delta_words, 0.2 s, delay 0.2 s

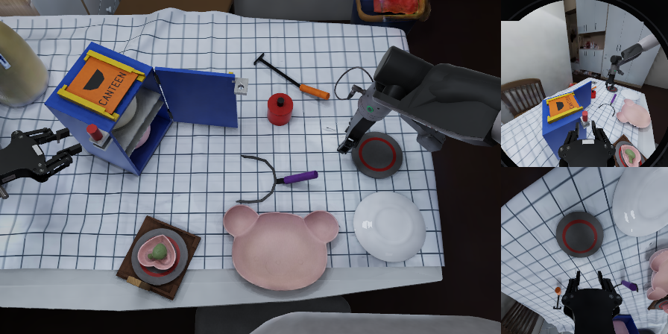R 207 798 384, -15 99 4, -44 -3 -90, 43. L -300 604 284, 72 37 59, 63 0 -78, 32. Camera 856, 0 93 37, 100 0 0

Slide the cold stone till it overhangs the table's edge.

R right 15 down 9 away 12 ccw 4 tipright 3 open 1 L right 0 tipaway 0 open 2
